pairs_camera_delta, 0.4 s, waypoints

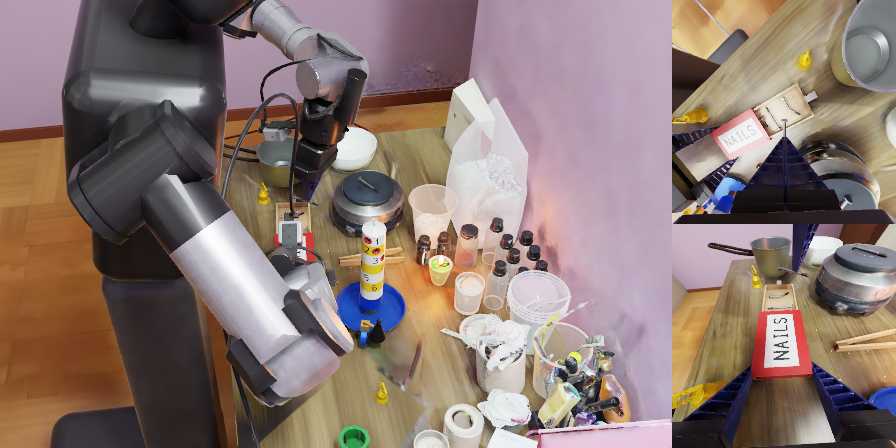R -77 91 1526, -5 -13 99, 100 -4 5, 76. L -57 -54 1592, -23 72 65, 43 -53 74, 3. Camera 1110, 0 -74 -67

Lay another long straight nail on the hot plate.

R: grip=-41 | L: position x=+52 y=-27 z=-22 rotation rx=-0.4 ry=+19.0 rz=+16.8 grip=-3
